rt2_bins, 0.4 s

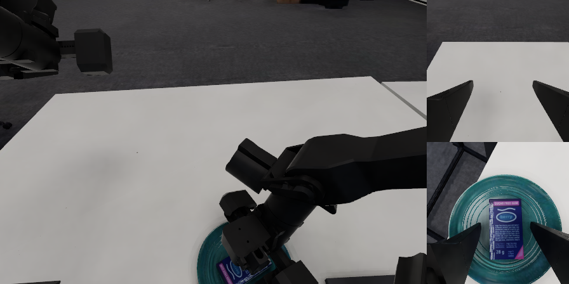R 96 -36 40, -19 39 -90, 90 44 0, 72. L 354 253 301, 77 0 -64, 0 -100 -1, 86. Camera -32 8 460, 73 0 -69, -4 -100 -4

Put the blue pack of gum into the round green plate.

0 128 126 144 128 128 128 0 128 128 128 128 128 128 0
